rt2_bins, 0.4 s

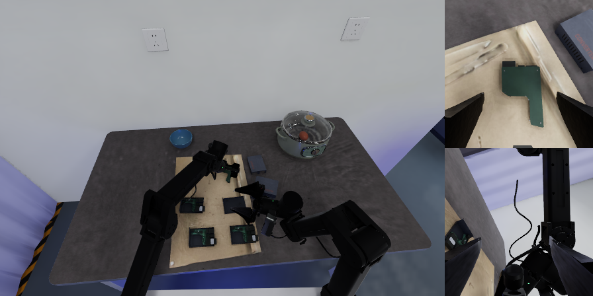R 309 -33 171, 24 97 10, 29 -16 94, 85. L 530 -7 58, 48 -29 -83, -41 -91 8, 87. Camera -43 28 837, 67 -3 -74, -6 -100 -1

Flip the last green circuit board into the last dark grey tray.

0 127 128 128 128 127 129 13 136 122 112 128 128 128 9
